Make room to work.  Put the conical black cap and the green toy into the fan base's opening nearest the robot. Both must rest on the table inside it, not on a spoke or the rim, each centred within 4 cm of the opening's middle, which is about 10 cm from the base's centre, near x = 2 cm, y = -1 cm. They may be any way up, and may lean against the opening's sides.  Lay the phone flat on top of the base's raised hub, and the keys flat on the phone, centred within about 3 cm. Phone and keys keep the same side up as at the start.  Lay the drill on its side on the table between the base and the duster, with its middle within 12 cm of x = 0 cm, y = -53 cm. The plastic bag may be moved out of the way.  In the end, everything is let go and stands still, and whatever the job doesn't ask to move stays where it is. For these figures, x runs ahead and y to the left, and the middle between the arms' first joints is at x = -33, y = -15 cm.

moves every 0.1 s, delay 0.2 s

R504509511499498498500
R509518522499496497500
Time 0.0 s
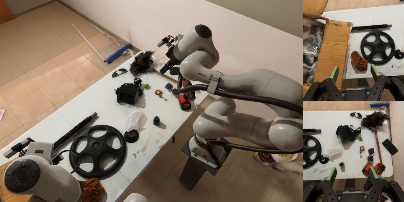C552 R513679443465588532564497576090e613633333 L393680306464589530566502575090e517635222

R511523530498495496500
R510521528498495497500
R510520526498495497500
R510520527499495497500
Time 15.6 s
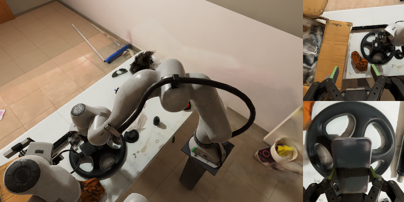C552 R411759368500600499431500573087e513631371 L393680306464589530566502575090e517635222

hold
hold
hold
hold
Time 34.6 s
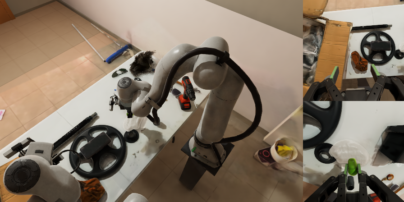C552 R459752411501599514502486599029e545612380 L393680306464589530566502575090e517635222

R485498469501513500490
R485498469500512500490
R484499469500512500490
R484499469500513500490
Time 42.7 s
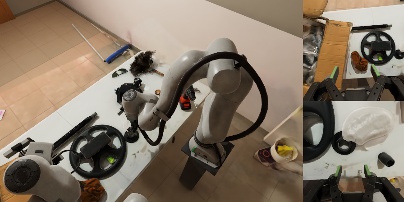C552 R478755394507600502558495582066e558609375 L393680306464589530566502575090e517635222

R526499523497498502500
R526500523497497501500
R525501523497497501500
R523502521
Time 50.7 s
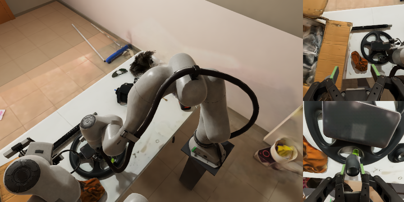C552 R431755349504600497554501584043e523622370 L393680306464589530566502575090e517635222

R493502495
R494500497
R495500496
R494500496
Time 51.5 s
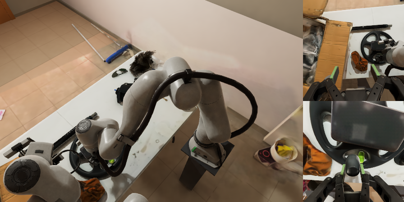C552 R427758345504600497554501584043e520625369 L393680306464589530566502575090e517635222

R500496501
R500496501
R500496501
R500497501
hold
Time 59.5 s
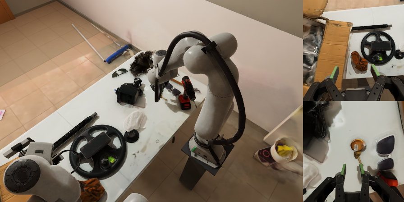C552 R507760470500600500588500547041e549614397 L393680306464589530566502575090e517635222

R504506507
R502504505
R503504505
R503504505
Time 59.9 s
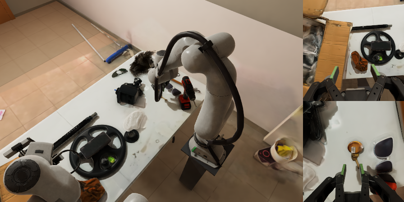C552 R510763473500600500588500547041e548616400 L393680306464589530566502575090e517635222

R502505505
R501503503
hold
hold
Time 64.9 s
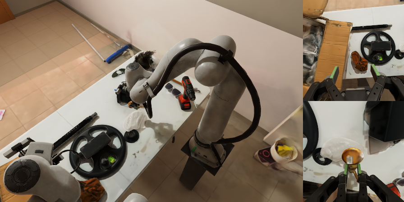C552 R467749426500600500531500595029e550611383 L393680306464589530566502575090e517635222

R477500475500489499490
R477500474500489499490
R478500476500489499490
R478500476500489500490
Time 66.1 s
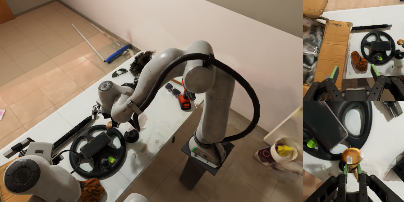C552 R438749393500600500481500598029e535616380 L393680306464589530566502575090e517635222

R477501477500489499490
R477500475501489499490
R477501476500488499490
R477503476500488500490
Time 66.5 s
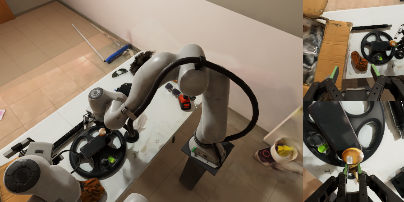C552 R428749382500600499465501593029e529619379 L393680306464589530566502575090e517635222

R487503487500493500490
R489503490
R488503489501498499490
R484505484
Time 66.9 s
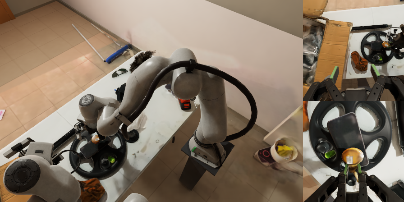C552 R422750375500600499454501589029e523623378 L393680306464589530566502575090e517635222

R491504491
R495502497
R495502495
R493503492
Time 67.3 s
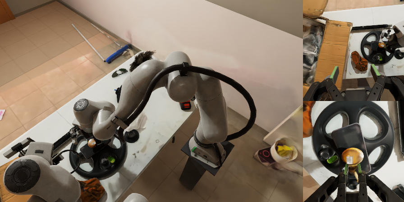C552 R417751370500600499453501588029e519625378 L393680306464589530566502575090e517635222

R494504494
R495502497
R495502497
R495502495
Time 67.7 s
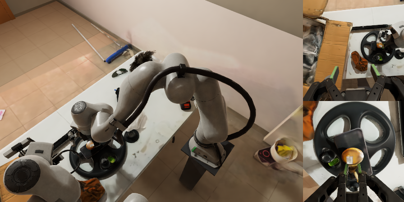C552 R415753367500600499453501588029e517627377 L393680306464589530566502575090e517635222

R495503496
R498501498
R499500500
hold
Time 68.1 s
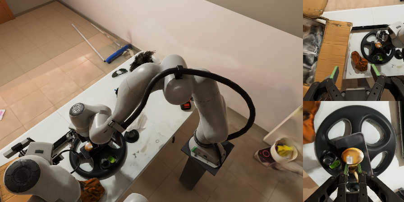C552 R413753365500600499453501588029e516628377 L393680306464589530566502575090e517635222

hold
hold
hold
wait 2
R500504501
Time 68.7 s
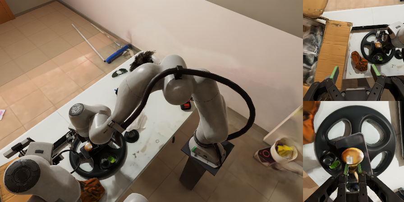C552 R413753365501600499453501588029e515628377 L393680306464589530566502575090e517635222

R500507501
R500508500
R499508500
R500507500
R500508501
R500505501500500501514
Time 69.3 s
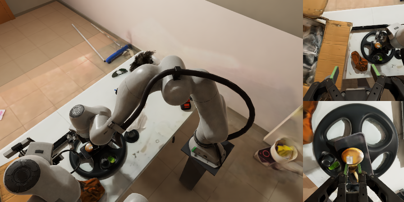C552 R413757366501600499453501588029e514629377 L393680306464589530566502575090e517635222

R499502500500500501513
R500500500500500501513
R500500500500500500507
hold
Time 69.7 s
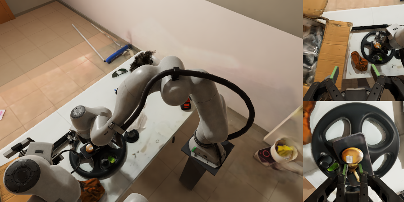C552 R413758366500600499453501588042e514630377 L393680306464589530566502575090e517635222

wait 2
R500487500
R501472500
R506463504500500499540
R510467508500500499540
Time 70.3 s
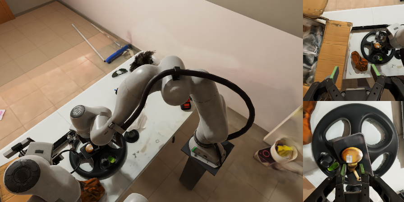C552 R413753366500600500453500588042e516628377 L393680306464589530566502575090e517635222

R517482516502502495537
R523489520503504491527
R524495523504504490518
R522497525504503492508
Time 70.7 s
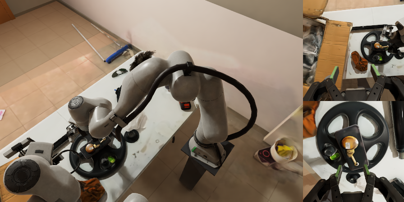C552 R420743372507600503456501590073e522623377 L393680306464589530566502575090e517635222

R524500525504503493500
R525499523503504493500
R525498523503504492500
R525498524504503492500
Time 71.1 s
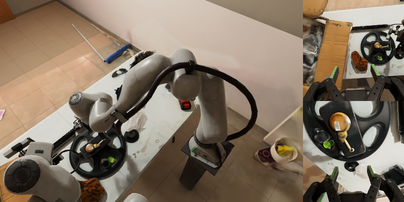C552 R431742383520598507462501592082e524622378 L393680306464589530566502575090e517635222

R523500524504503492500
R524499524504504493500
R524499525503504492500
R525499524503503493500
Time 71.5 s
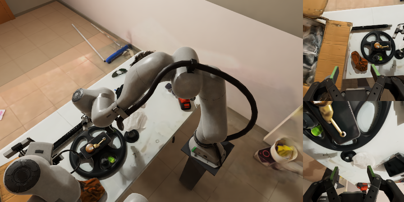C552 R440742392531594511466500594082e525621379 L393680306464589530566502575090e517635222

R524499523503503492500
R524499524504503492500
R524498524504504492500
R523499524504504493500
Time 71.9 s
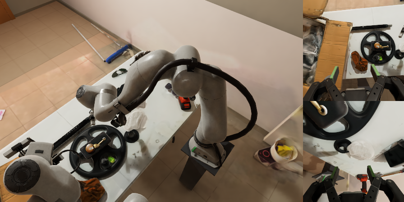C552 R451742402542590514471499596082e526621381 L393680306464589530566502575090e517635222

R524500524503503492500
R524500524503503492500
R523500523503504492500
R523500524504504493500
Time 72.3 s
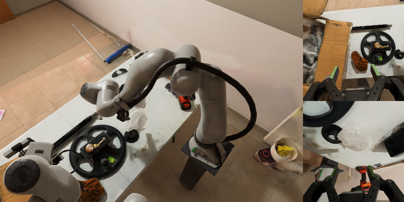C552 R461741412553583516476497597082e526621383 L393680306464589530566502575090e517635222

R523500524503503492500
R523500524503503492500
R523499524503504492500
R522499524504504493500
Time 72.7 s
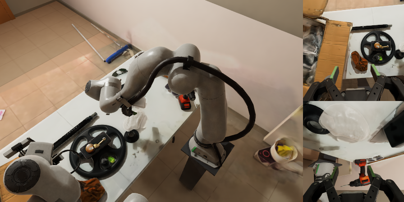C552 R473741424565575516482494598082e524623386 L393680306464589530566502575090e517635222

R523499523503503492500
R523500523503503492500
R523500524503503492500
R523499525504504492500
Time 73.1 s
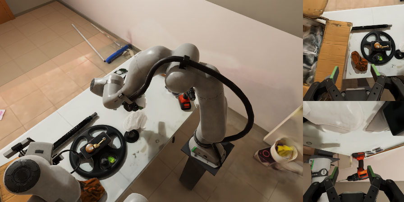C552 R482741432572567516486491599082e523624388 L393680306464589530566502575090e517635222

R523499523503504492500
R523500523503503492500
R524500522503503492500
R526500520504504492500
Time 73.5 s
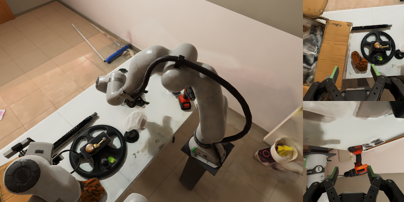C552 R492740442581557516490487599082e521626391 L393680306464589530566502575090e517635222

R528500518503504493500
R529500517503503493500
R530501514501501496500
R530503512
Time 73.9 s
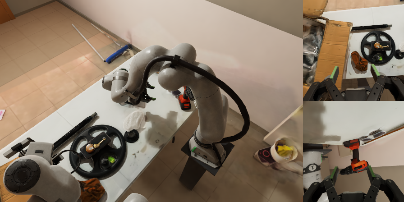C552 R504740450587547514494483598082e521628394 L393680306464589530566502575090e517635222

R532503510
R534501509
R520502504
R516502502
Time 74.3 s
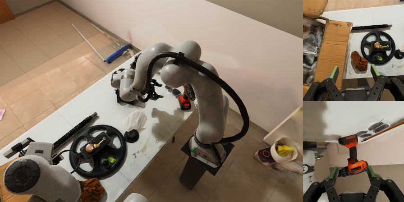C552 R517741455588546513494483598082e524625395 L393680306464589530566502575090e517635222

R517502502
R523502503
R514502502
R508501501
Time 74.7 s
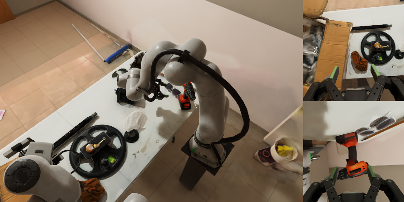C552 R525741456588546513494483598082e528623395 L393680306464589530566502575090e517635222

R508501501
R511501501
R510501501
R507501501
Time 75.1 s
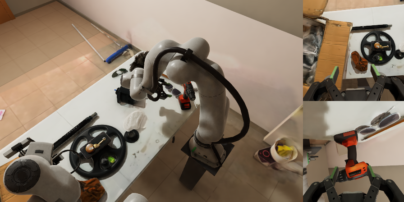C552 R529741456588546513494483598082e530622395 L393680306464589530566502575090e517635222

R507502501
R508502501
R508501501
R504500500
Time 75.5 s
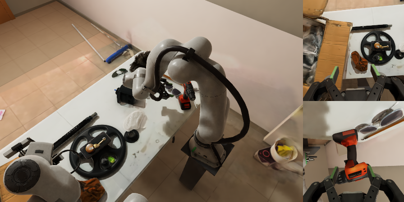C552 R532742457588546514494483598082e532621395 L393680306464589530566502575090e517635222

hold
hold
hold
hold
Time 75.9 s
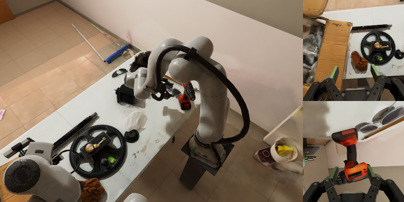C552 R532742457588546514494483598082e533620395 L393680306464589530566502575090e517635222

R512507500500498500500
R523513501500496500500
R531516502500495501500
R529514503500496501500
R525512504
R522512504
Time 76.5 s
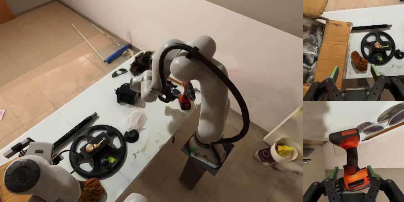C552 R543747457587546519488483598082e535619396 L393680306464589530566502575090e517635222

R516509505
R513507504
R511506503
R510506503
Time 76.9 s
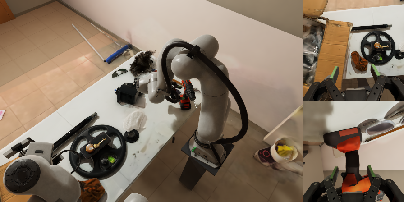C552 R551751459587546519488483598082e536619397 L393680306464589530566502575090e517635222

R507505503
R506504503
R506504502
R507504502
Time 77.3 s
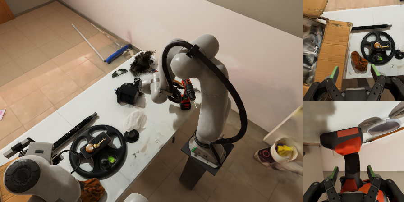C552 R554753459587546519488483598082e536619398 L393680306464589530566502575090e517635222

R507504502
R504503502
R502502501500500500460
R501501501501500500460
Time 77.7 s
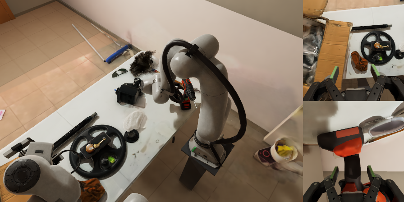C552 R556754460587546519488483598082e536620399 L393680306464589530566502575090e517635222

R501500501501500500460
R501500501500500500460
R500500501500500500460
R500500501500500500460
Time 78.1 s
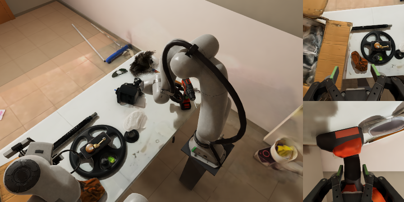C552 R556754460587546519488482598048e536620399 L393680306464589530566502575090e517635222

R500500501500500500460
R500500501500500500460
R500486501500500500460
R500471501
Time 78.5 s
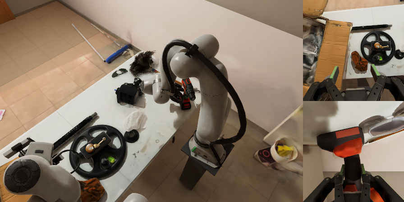C552 R556754460587546519488483598047e538619398 L393680306464589530566502575090e517635222

R497464498503502501490
R496467494505505501490
R495484492508509503490
R496491494511512504490
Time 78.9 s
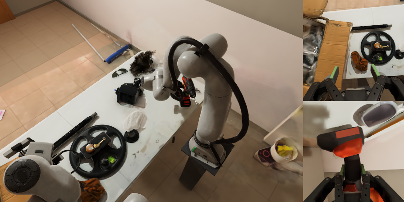C552 R554745460585549518492478597047e543616395 L393680306464589530566502575090e517635222

R496492496512513505490
R496491496512513506490
R496492495512513506490
R495493495512513505490
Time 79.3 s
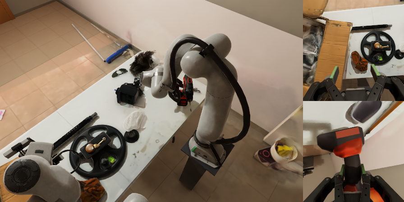C552 R552744458583554511512462592047e546614394 L393680306464589530566502575090e517635222

R494495494512513505490
R494496494512512505490
R494495495512512506490
R495495494512513506490
